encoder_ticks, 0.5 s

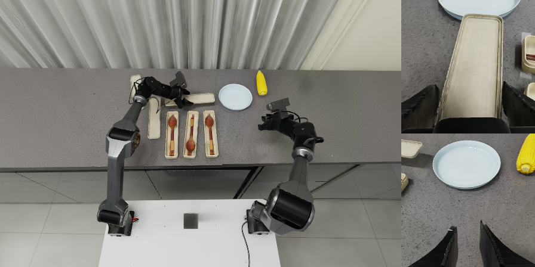R joints -26 73 -57 52 50 -71, 345 -307 136, 73 28 -62, 35 -94 0, 16. L joints -11 134 -125 -50 65 77, 515 9 52, 21 -75 -62, -97 -24 -4, 59. Camera -134 -23 826, 51 -2 -86, -1 -100 2
1756,2881,1403,2634,2619,1240,16,1923,3571,629,1477,2785,2929,59

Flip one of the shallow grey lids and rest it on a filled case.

1756,2881,1403,2634,2619,1240,15,1916,3546,650,1483,2768,2829,45
